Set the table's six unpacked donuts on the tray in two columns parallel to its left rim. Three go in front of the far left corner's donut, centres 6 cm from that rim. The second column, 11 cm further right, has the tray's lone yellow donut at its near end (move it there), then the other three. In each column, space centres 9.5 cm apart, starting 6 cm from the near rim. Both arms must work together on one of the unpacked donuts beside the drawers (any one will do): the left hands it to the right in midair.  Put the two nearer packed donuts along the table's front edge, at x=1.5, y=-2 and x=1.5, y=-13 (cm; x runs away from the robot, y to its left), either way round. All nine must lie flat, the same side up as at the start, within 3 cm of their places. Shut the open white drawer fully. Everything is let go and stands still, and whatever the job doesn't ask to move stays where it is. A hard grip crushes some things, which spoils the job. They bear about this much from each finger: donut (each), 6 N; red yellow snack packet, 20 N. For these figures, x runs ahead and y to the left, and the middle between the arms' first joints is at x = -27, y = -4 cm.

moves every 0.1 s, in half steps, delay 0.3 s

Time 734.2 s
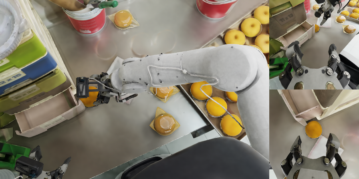C573 R460730317436577501493492599091e559629303 L440707260527540588596500471091e451673131

R494518499e472496488
R498518504
R498514504
R499516502
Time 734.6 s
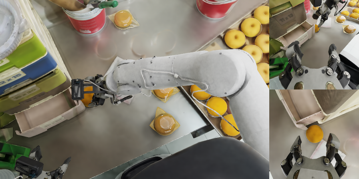C573 R457733315435576500491493599091e555631301 L440707260527540588596500471091e451673131

R498514499
R499514502e479496489
R499514502e475494487
R502508505
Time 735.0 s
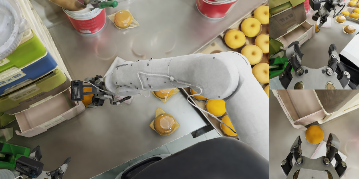C573 R456735316435576500492493599091e552632300 L440707260527540588596500471091e451673131

R502500505
R500498504
R500498504
R501498503
